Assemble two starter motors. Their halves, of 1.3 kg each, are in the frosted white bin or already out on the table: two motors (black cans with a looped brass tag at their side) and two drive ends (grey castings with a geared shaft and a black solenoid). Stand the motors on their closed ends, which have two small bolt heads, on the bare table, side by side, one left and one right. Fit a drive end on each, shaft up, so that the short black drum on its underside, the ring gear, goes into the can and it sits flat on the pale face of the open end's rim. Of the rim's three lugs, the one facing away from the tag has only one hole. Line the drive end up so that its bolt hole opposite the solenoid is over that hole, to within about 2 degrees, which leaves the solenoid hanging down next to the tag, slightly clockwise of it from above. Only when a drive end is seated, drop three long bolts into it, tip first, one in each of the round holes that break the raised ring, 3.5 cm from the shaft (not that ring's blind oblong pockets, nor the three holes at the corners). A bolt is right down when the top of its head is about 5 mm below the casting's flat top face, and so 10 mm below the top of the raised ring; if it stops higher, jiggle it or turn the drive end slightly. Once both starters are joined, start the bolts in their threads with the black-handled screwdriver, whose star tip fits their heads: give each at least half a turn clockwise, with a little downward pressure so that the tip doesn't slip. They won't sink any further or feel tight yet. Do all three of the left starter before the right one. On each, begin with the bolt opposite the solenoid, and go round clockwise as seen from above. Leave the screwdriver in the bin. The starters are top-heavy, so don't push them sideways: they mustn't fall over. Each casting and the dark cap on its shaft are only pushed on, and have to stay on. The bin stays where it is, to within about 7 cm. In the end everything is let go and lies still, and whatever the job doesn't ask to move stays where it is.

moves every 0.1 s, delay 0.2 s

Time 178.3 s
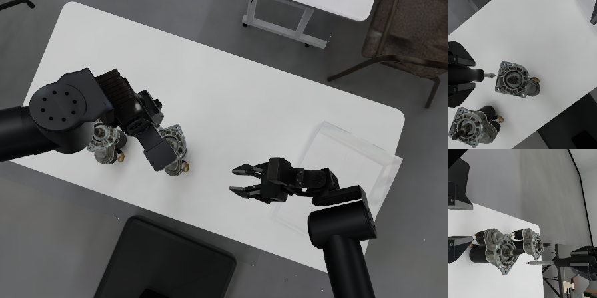C584 R503719253414550505516517597034e557674166 L456700285503600502419504442023e379624247

L449495511500477500490e461505495
L446498510499477499490
L445497510500477499490
L448498511500476500490
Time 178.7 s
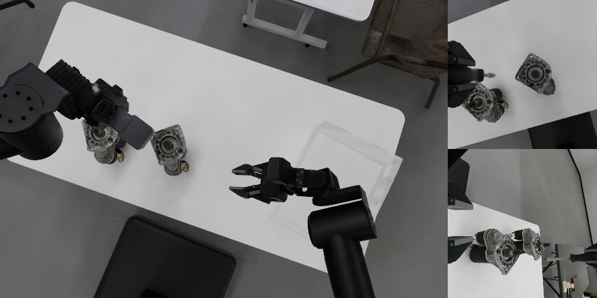C584 R503719253414550505516517597034e557674166 L440697289501600503440503420023e368623245

L454498509500477500490
L468502507500477500490
L479507505500476499490
L492515503501479499490e502515508
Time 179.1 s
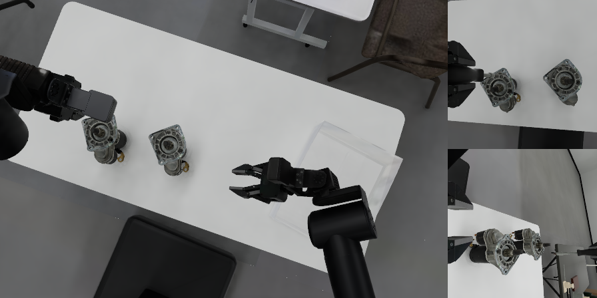C584 R503719253414550505516517597034e557674166 L417697293500600502475502403023e355625241

L499522501500482500490e506520512
L503527498499487499490
L503527499499490499490
L502520500499493500490
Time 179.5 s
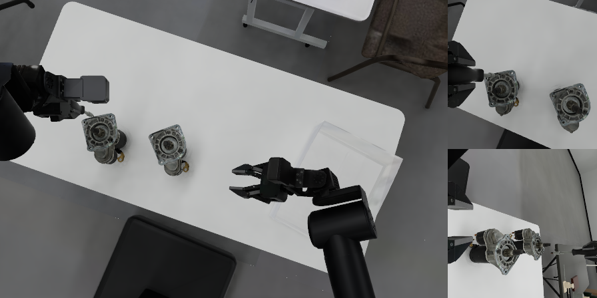C584 R503719253414550505516517597034e557674166 L412704294499600504504504400023e356630244

L502514500499496500490
L503506500
hold
L502498501
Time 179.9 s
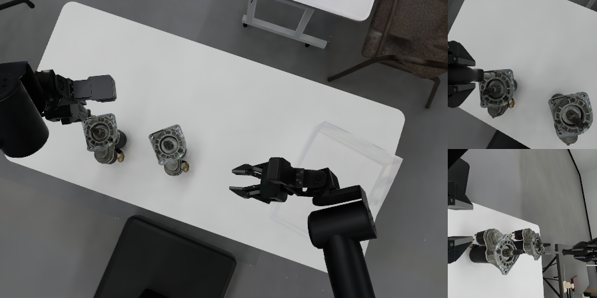C584 R503719253414550505516517597034e557674166 L413712294499600502513503401023e358635246

L501498501
hold
hold
hold
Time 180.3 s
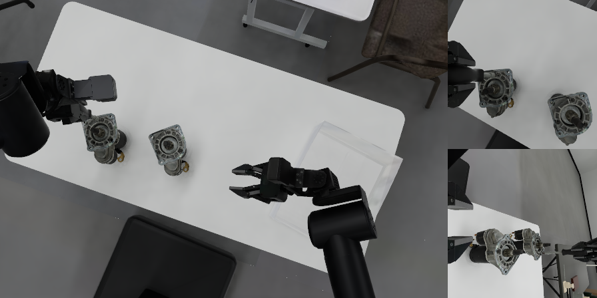C584 R503719253414550505516517597035e557674166 L413712294499600502513502401023e358635246

L502502500
L502506500501500499490
L501510499
L500510498
L500507498
L500505499e501498500
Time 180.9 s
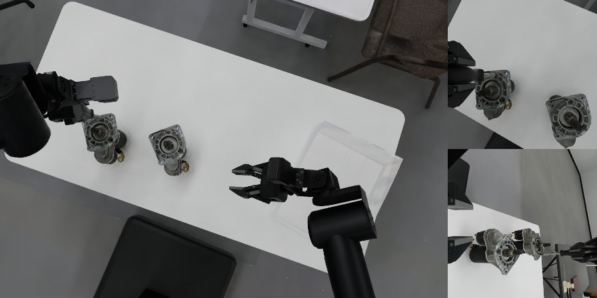C584 R503719253414550505516517597035e557674166 L414714294500600504513504401023e357637247

L500505499e502496500
L500503501
L499502499
L498502498
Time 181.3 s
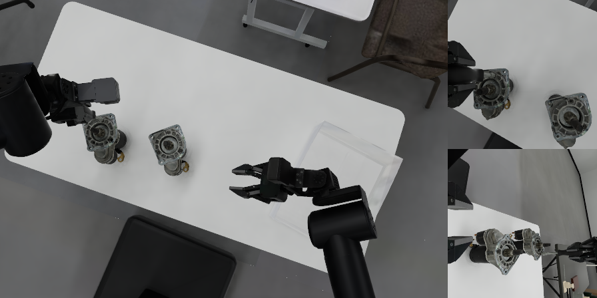C584 R503719253414550505516517597035e557674166 L414716294501600503513503401023e358636247

L497501499500505500490
L496501499500509500490
L496501499500514501490
L497501500500518501490e492491494
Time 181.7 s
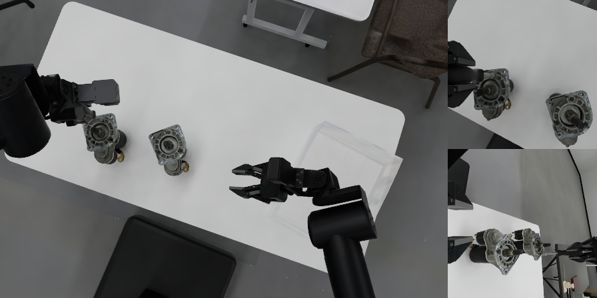C584 R503719253414550505516517597035e557674166 L414716294501600504509504400023e357636246

L497502500500520501490
L497501499500520501490
L498501498500519500490
L498503498500519500490
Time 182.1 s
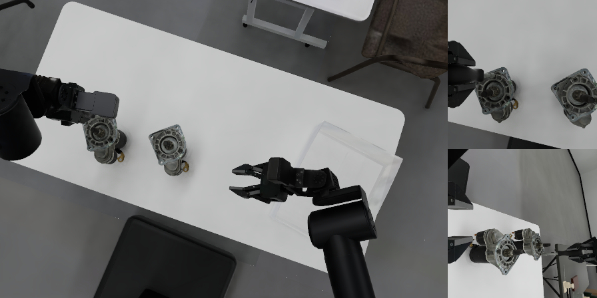C584 R503719253414550505516517597035e557674166 L414716294501600504481504402023e354633244

L497503498500520500490
L496502497500520501490
L495502498499519501490
L495502499499519500490
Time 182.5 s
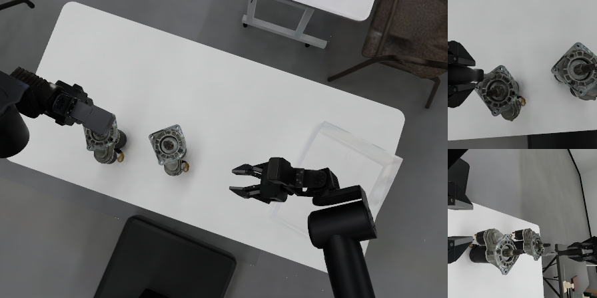C584 R503719253414550505516517597035e557674166 L414716294503600504456505410023e350633242

L495502501500519500490e491509498
L496503501500519500490
L498505500499519500490
L498505500499519500490
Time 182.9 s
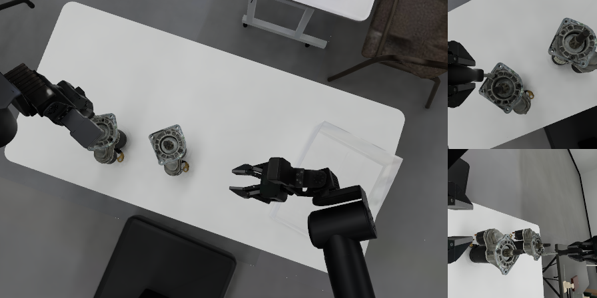C584 R503719253414550505516517597035e557674166 L413716294503600503432505427023e347635241

L498506500500519501490
L498506500500519501490
L498505500500511501490
L498504500
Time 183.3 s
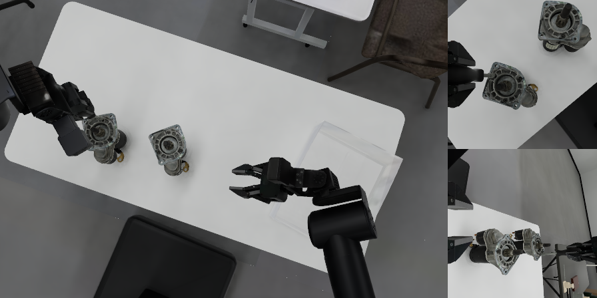C584 R503719253414550505516517597035e557674166 L413717294504600502412505453023e347637242

L498503499
L498502499
L500500500
hold
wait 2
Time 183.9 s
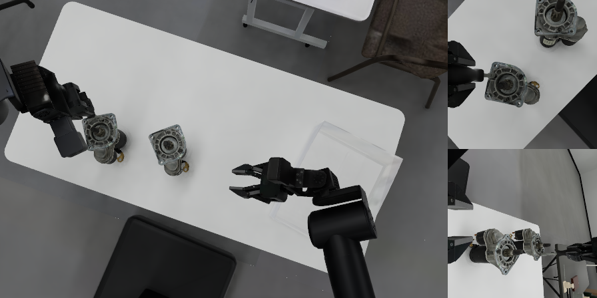C584 R503719253414550505516517597035e557674166 L413717294504600502409504459023e347637242

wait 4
L499500498
L498500496500499499490
L497500496499495499490
L497502498499491499490
L498502499500486500490
L498502499500482500490
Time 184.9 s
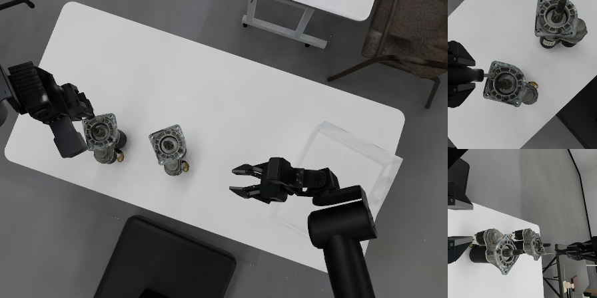C584 R503719253414550505516517597035e557674166 L412717294505600502411505454023e346637241

L499501499500481500490
L499501500499480500490
L501500499499480501490
L502500499500481501490
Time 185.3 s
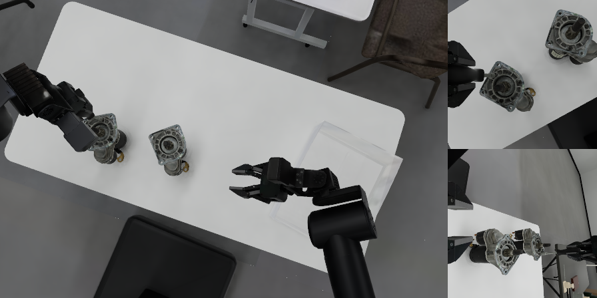C584 R503719253414550505516517597035e557674166 L412717294505600503427505432023e345637241

L503500498500482500490e503503503
L503500497500481500490e504505504
L503501497499481500490
L502500498499481500490
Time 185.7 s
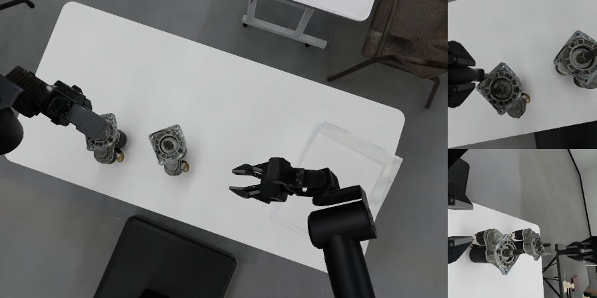C584 R503719253414550505516517597035e557674166 L412717294503600503450504413023e347636242

L501501498500481500490
L501501499500481500490
L502501499500481500490
L502501499500481500490
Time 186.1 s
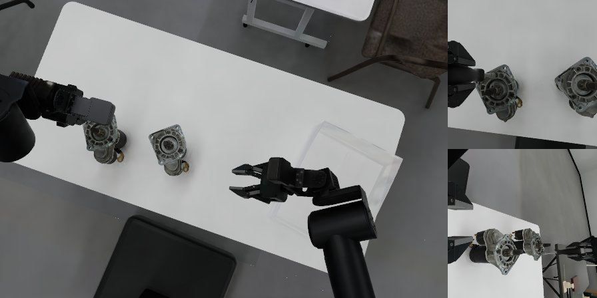C584 R503719253414550505516517597035e557674166 L412717294502600504478504402023e350637243

L502500499499481500490
L502500500499480500490
L502501500500489500490
L502501500
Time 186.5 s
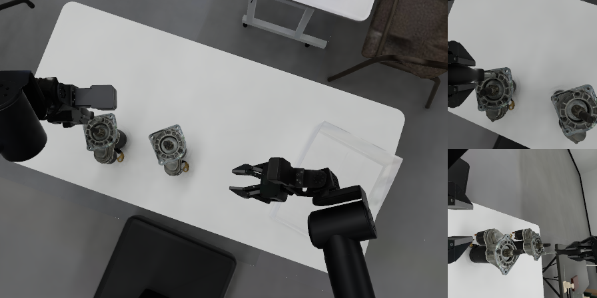C584 R503719253414550505516517597035e557674166 L412717294501600504504504400023e354638246

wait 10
L502499500
L503499501499500501490
L502499500499504501490
L499500498500509501490
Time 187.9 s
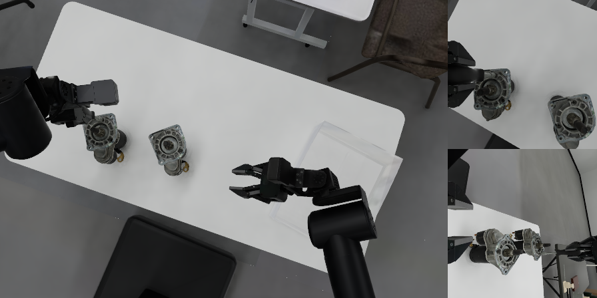C584 R503719253414550505516517597035e557674166 L413717294500600504513504401023e356640247

L497499498500515500490
L496499500500518500490
L496500501500519500490
L497500502500519500490
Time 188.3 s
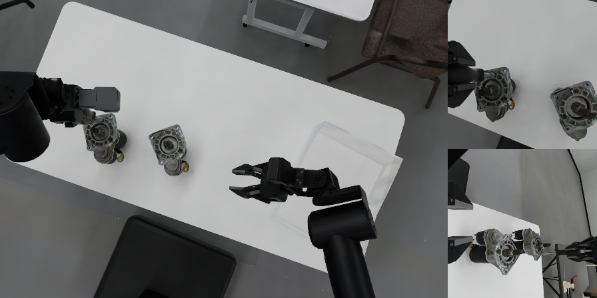C584 R503719253414550505516517597035e557674166 L413717294500600504496504400023e355638246

L498501502500519500490
L499500502500519500490
L499500500500519500490
L498500499501519500490
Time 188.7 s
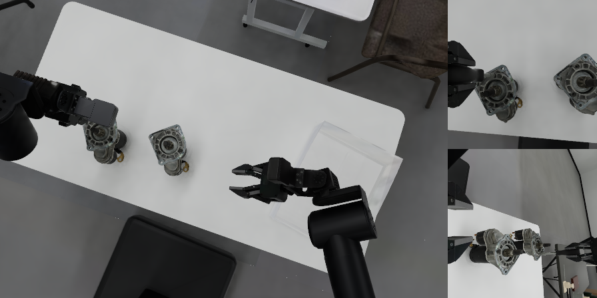C584 R503719253414550505516517597035e557674166 L413718294501600503471504404023e351637244

L497499499501519500490
L496499499500520500490
L496499501500519500490
L495499503500518500490
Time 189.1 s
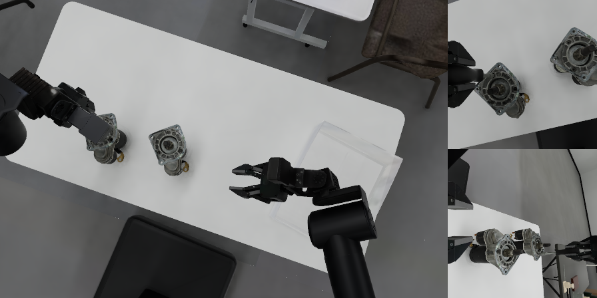C584 R503719253414550505516517597035e557674166 L413718293503600503440504420023e347637242

L496500503500519500490
L497500503501519500490
L497502503501519501490
L498502503501519501490
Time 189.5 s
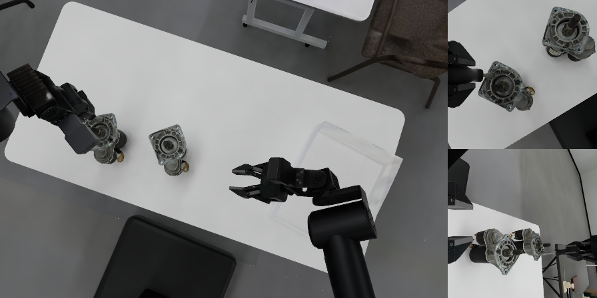C584 R503719253414550505516517597035e557674166 L413718293504600502419505441023e346638241

L498501503501510501490e501506502
L498500503e499506501
L499500502
L499499502
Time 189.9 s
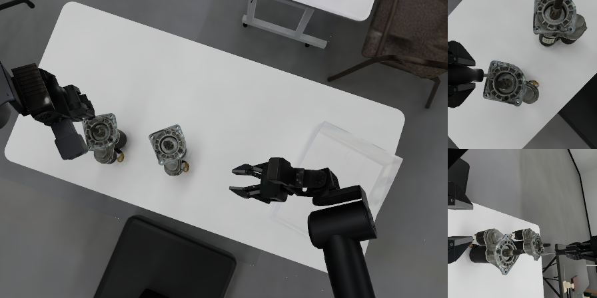C584 R503719253414550505516517597035e557674166 L413718293503600502409504459023e346639242

L500500500
hold
hold
hold
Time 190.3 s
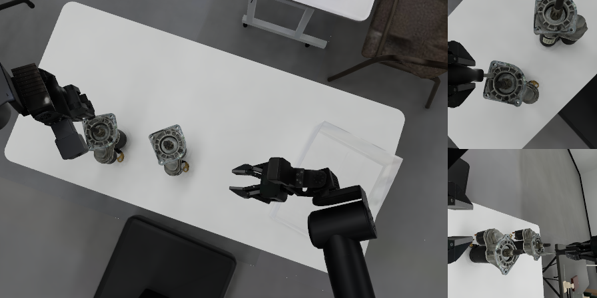C584 R503719253414550505516517597035e557674166 L413718293503600503409504458023e346640242

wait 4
L499500501500505500490
L499500501500510500490
L499501501500514500490
L500502500501518501490
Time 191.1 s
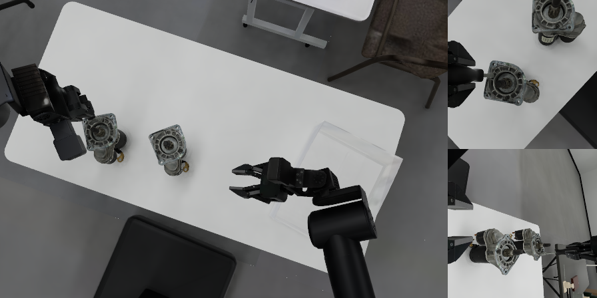C584 R503719253414550505516517597035e557674166 L412718293504600503407504463023e346640242

L501502499502519502490
L501502499502519502490
L500501498502518501490
L500502498502518501490
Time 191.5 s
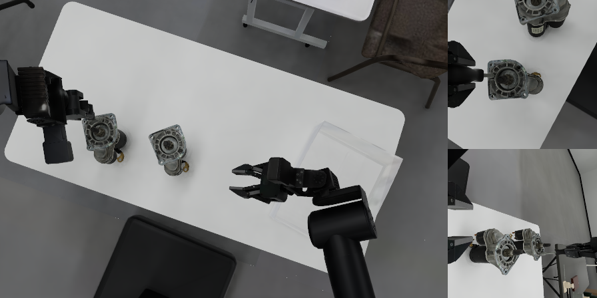C584 R503719253414550505516517597035e557674166 L412718293503600504401503489023e348640243

L501501498502519501490
L501501498502519501490e505505504
L501500498502519501490e507506505
L501501499501519501490
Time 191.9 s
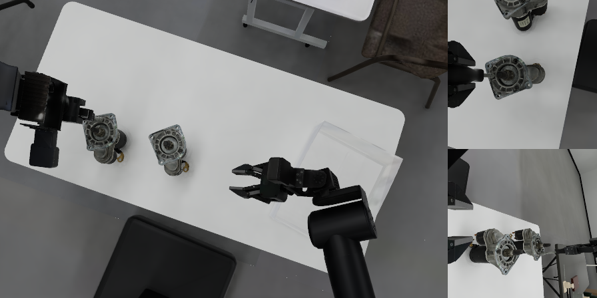C584 R503719253414550505516517597035e557674166 L412718292503600507402502517023e351639245

L501501500500519501490
L502501501500519501490
L502501500500519502490
L502500500500519502490
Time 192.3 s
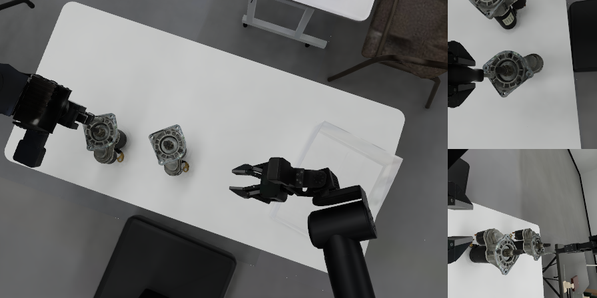C584 R503719253414550505516517597035e557674166 L412718292503600507411500545023e355641247

L502499500499519501490
L502499500499518501490
L503500500500518501490
L504500500500519501490
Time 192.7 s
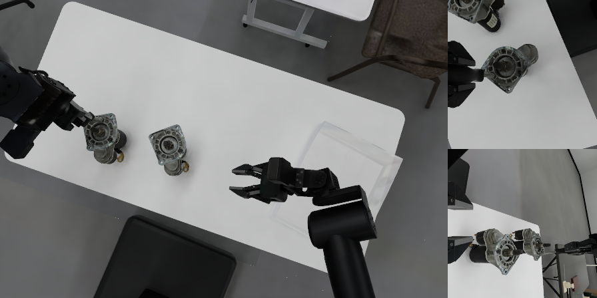C584 R503719253414550505516517597035e557674166 L411718292503600506427498568023e360642249

L504501500499520501490
L504501500499520501490e500494499
L503500498500521502490
L502500498500520502490
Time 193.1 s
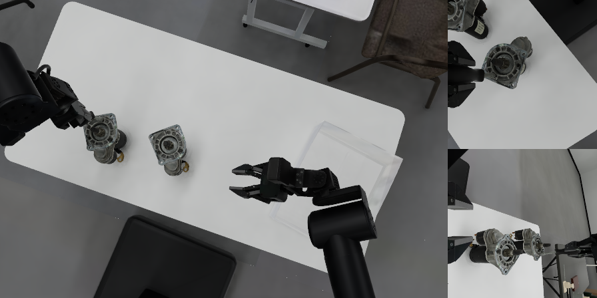C584 R503719253414550505516517597035e557674166 L412718293503600505448497585023e361644250

L501500498499520501490
L500500498499520501490e495478493
L499500498499519501490e496479493
L498500499499519502490
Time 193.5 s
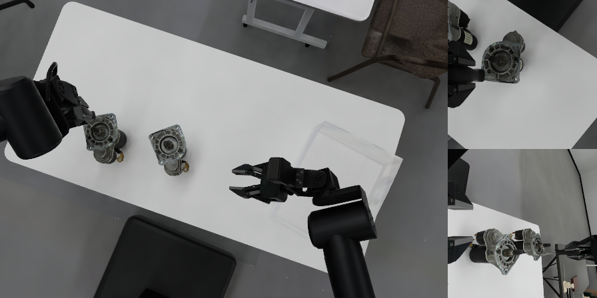C584 R503719253414550505516517597035e557674166 L413718293502600504476497597023e360639248

L498501499499519502490
L498501499499519502490
L498502499499519501490
L498502499499519501490
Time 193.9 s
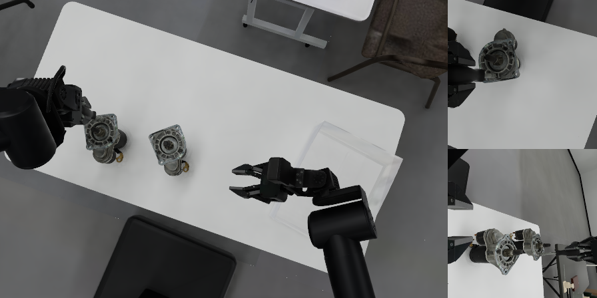C584 R503719253414550505516517597035e557674166 L413718294502600503505497600023e357633246

L498502498499519501490
L498502498499518501490
L498501498499518501490
L498501498499519501490
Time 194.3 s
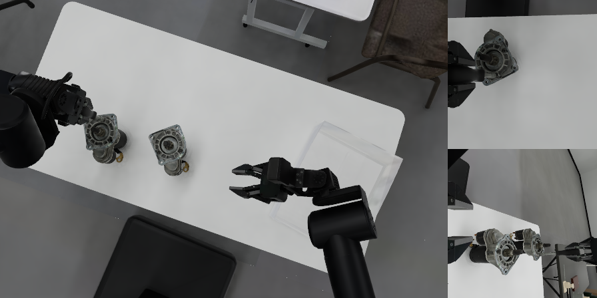C584 R503719253414550505516517597035e557674166 L413718294501600502533498594023e354632244

L498501498499519501490
L498502499499518500490
L498502499499518500490
L498503499500518501490
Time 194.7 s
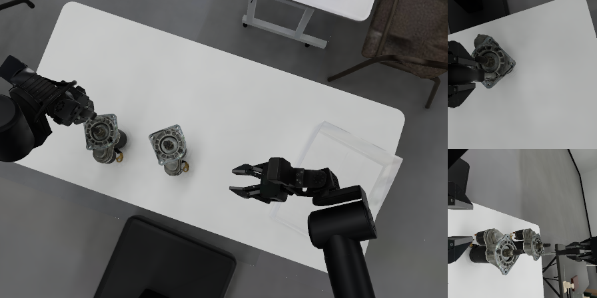C584 R503719253414550505516517597035e557674166 L413718294500600502559498581023e351632242

L498503499500518501490
L498503499499518501490
L498502499499518501490
L498502499499518501490
